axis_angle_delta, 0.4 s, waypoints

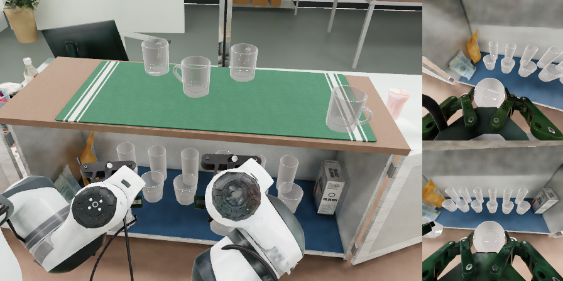R 376 -15 287, 65 3 -76, 3 -100 -1, 74. L 418 269 219, 66 17 -73, 22 -98 -3, 74. Camera -177 1 903, 79 3 -61, 6 -100 2

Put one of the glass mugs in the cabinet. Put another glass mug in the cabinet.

right position: 8.0 1.3 -11.4; rotation: -0.16 -0.65 -0.74 3.3; gripper: 3.3
left position: 6.0 5.3 -5.8; rotation: -0.73 0.14 0.67 2.7; gripper: 3.4
